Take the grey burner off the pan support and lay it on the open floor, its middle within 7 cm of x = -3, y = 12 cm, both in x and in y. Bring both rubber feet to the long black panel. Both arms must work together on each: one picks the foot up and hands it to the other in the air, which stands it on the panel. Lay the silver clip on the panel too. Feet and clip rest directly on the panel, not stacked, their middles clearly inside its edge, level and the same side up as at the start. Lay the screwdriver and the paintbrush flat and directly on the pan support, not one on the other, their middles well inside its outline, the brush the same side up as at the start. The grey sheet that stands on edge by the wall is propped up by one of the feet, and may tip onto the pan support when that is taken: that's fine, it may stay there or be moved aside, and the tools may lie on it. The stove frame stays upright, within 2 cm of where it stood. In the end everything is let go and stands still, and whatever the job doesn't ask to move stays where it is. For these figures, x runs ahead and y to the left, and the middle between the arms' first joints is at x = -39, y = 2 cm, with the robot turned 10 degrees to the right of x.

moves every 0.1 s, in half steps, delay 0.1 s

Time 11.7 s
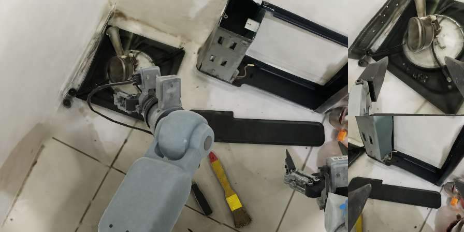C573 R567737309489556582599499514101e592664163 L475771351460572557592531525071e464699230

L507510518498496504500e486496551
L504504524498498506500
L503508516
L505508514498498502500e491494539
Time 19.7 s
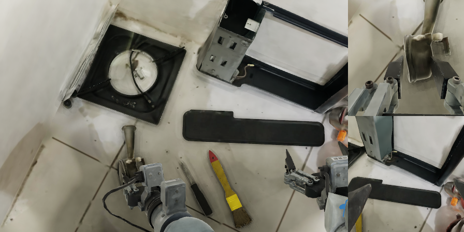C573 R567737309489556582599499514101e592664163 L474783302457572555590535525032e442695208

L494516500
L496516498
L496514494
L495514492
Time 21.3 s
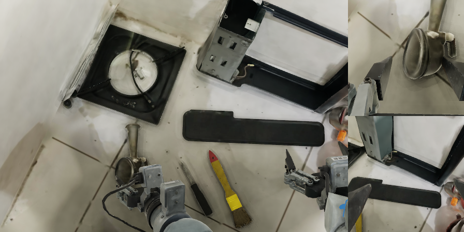C573 R567737309489556582599499514101e592664163 L474786302457572554590535525061e442695208

hold
L507474491
L515448483
L524436478
L525434482500498496500e517492457
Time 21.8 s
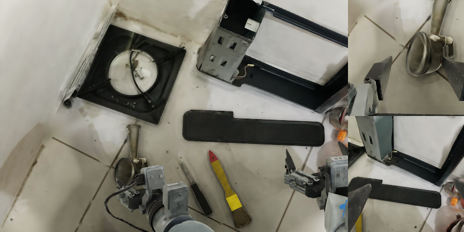C573 R567737309489556582599499514101e592664163 L476777299456571554590536525061e443695205

L517456517499496492500e528500476
L510478547501492488500
L499492568501490490500
L501498572501490488500
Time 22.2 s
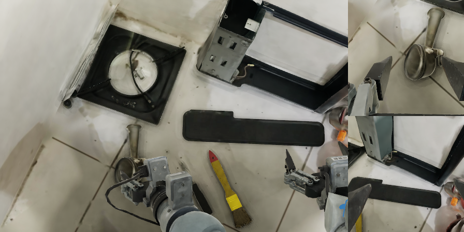C573 R567737309489556582599499514101e592664163 L478771306458574553591531529061e447695205

L499502572501490488500
L497502572501492490500
L499502572501492490500
L497506570501492490500
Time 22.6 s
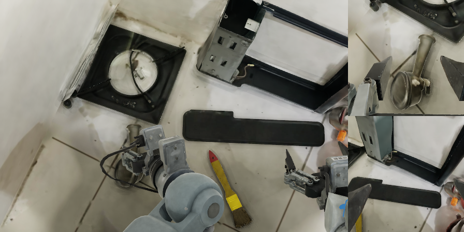C573 R567737309489556582599499514101e592664163 L479772319461577551591524534061e450698213

L499508570501492490500e501506564
L497510570501490490500e497504570
L495510575501492490500
L497516570501492490500
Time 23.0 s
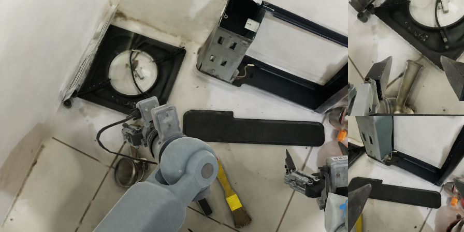C573 R567737309489556582599499514101e592664163 L479774333464579549590516540061e452699225

L497518568501492490500
L499522566499492490500e497494572
L497524566499492490500e494490577
L493524571501492492500
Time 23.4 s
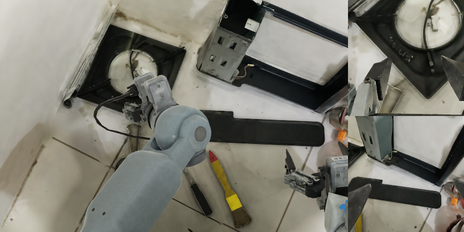C573 R567737309489556582599499514101e592664163 L479778347468582547589509545061e453698237

L497518538500496496500
L498516530500496496500e491490545
L501520536500494494500e488486553
L493514545502496496500
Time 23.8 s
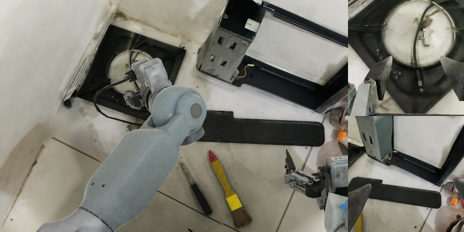C573 R567737309489556582599499514101e592664163 L479782356470584546587504549061e454697247

L498510524
L501510516500498498500
L503510520500498496500e491488535
L502508522e485486537
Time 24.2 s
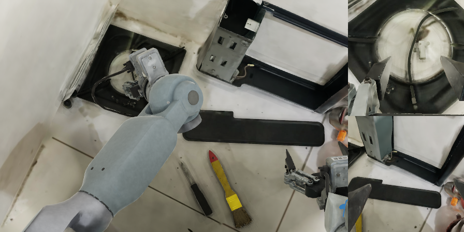C573 R567737309489556582599499514101e592664163 L479784361471584546586502550061e454695253

L493504521500500500500
L499506514500498498500
L501506514
L503506514500498496500e492488525
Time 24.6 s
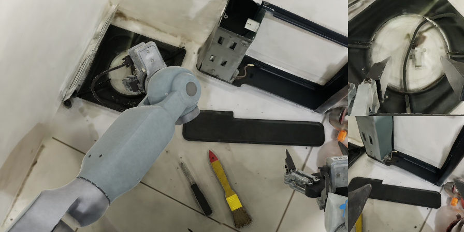C573 R567737309489556582599499514101e592664163 L479785365472584545586501551061e452692259

L501506514e488486529
L495500512
L500502504
hold
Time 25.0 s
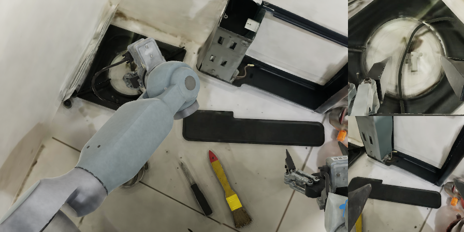C573 R567737309489556582599499514101e592664163 L479786367473585545585500552061e451691262

hold
hold
hold
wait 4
L500506500500498500460
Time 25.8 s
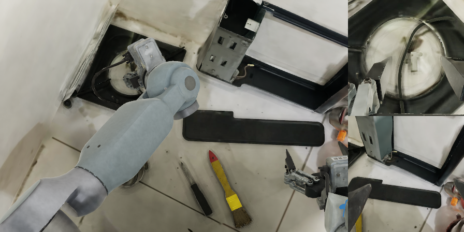C573 R567737309489556582599499514101e592664163 L479786367473585545586500552061e452691262

L500514500500498500460
L498520500500500500467
L496520498500500500486e493494513
L496518498500500500495e493492517
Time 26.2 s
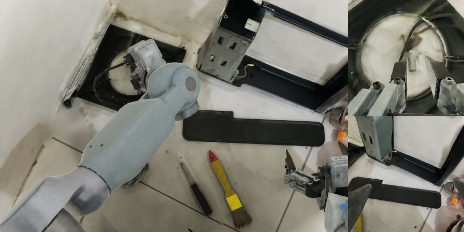C573 R567737309489556582599499514101e592664163 L479789367473585545585499553020e452691263

L494514502
L492512501
L496512498
L500514500
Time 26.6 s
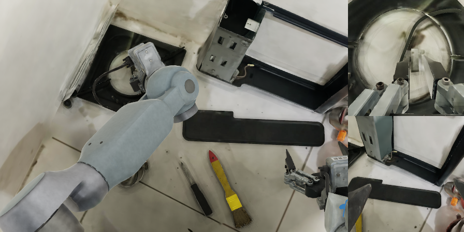C573 R567737309489556582599499514101e592664163 L479792367473585545585499552018e452690265

L500514500e499492516
L496506500e495492514
L492500503
L494500500
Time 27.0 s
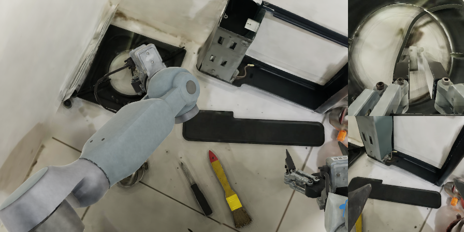C573 R567737309489556582599499514101e592664163 L479794367473585545585499552018e452689267

L496500500
hold
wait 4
L500502498500500502483
L498502498500500500483
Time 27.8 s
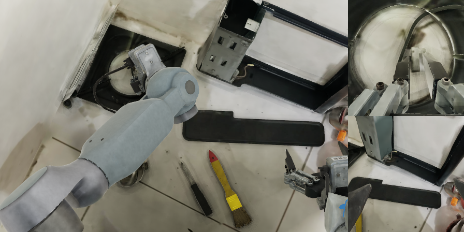C573 R567737309489556582599499514101e592664163 L479794367473585545585499552013e452689267

L500502498500500500491
L502502498500500500493
L504500498500500500493
L502500498500500500493
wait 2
L508474499
L514446499
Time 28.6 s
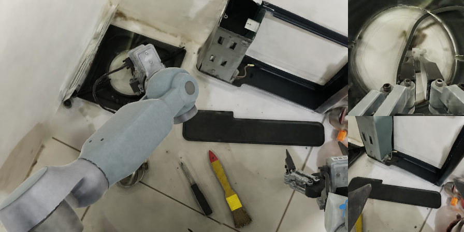C573 R567737309489556582599499514101e592664163 L478792366472585545585501552008e451689266

L531442492
L541452479500504498493
L547476460500508498493e481504485
L549490454500510498493e483504483
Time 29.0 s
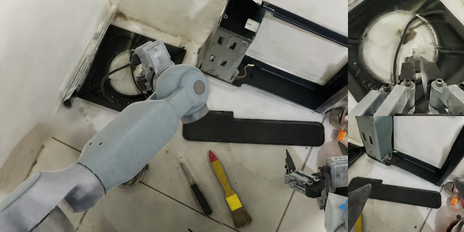C573 R567737309489556582599499514101e592664163 L485782363473585546586500551008e449690264

L550500448500512500493
L550500450500510498493
L548502448500508498493
L546500450500508500493
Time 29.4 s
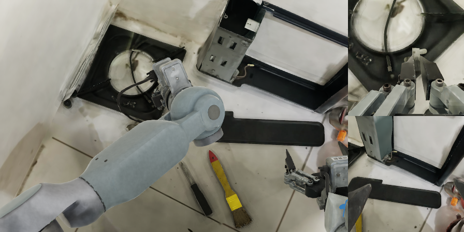C573 R567737309489556582599499514101e592664163 L494783354477585547589500545008e447691260

L550502448500510500493
L552500450500510500493
L550502448500510500493e503504490
L550502450500510498493e503504492
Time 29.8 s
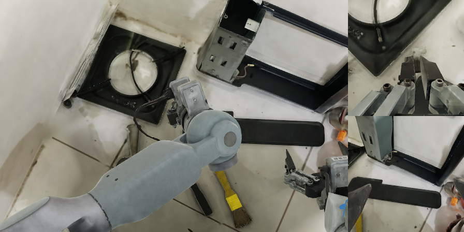C573 R567737309489556582599499514101e592664163 L505783342480585549592500539008e448693256

L530500470
L522506474500504500492
L526510474
L530516466498506500492
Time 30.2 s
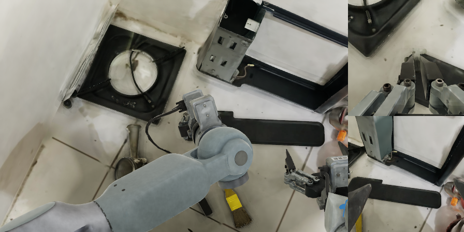C573 R567737309489556582599499514101e592664163 L510783337482585550594499535008e449694255

L515510481
L504516494
L500520500e503496512
L500522498e501496514
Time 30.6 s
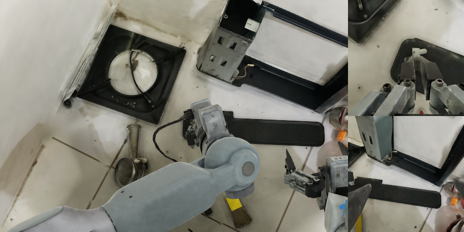C573 R567737309489556582599499514101e592664163 L513787333483585549594499534008e451694254

L500516502
L500514502
L502514500
L500514500
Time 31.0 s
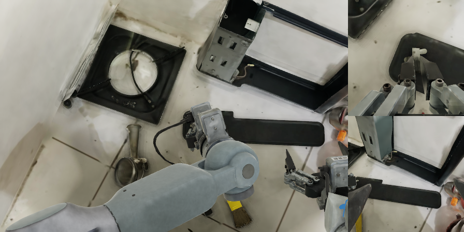C573 R567737309489556582599499514101e592664163 L513790333483585550594500533008e452694255

L500514500
L500508500e499496512
Le497496510
L498498506
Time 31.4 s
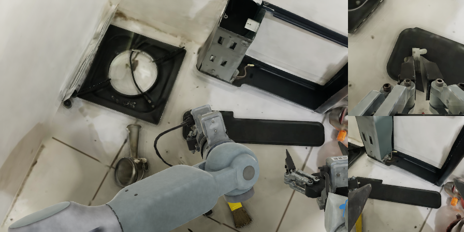C573 R567737309489556582599499514101e592664163 L514792332483585549594499533008e452694255

L496498504
L496500504
L496500504
hold
hold
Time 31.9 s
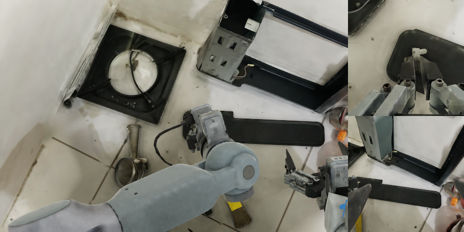C573 R567737309489556582599499514101e592664163 L513792333483585550594500533008e452694256

hold
R500500500500500500460 L500500500500500500514
R500500500500500500460 L500500500500500500511
R500500500500500500460 L500500500500500500508
R500500500500500500462
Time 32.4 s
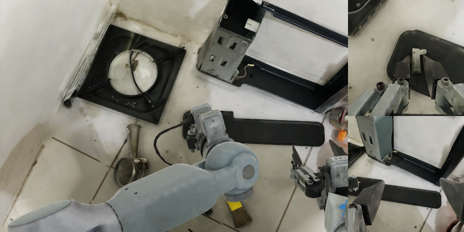C573 R567737309489556582599499514066e592664163 L513792333483585550594500533017e452694256

R500500500500500500473
R500500500500500500486
hold
hold
